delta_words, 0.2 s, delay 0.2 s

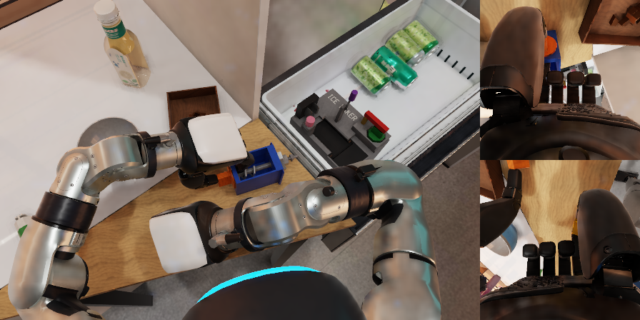R -66 568 99, 4 99 -14, -96 0 -28, 20, tips -63 82 184, -69 121 189, -56 85 122, -74 95 117, -93 101 109. L -25 565 227, 27 96 -4, -91 24 -32, 38, tips -25 -67 197, -26 -126 203, -29 -83 134, -49 -88 131, -70 -93 128. Camera 630, 0 91 41, 100 0 0

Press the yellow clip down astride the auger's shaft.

R right 76 up 78 away 13 tipnear 8 cw 13 close 19m500500500 L left 2 down 5 near 1 tipnear 1 tipleft 1 close 17t500500500i500500500
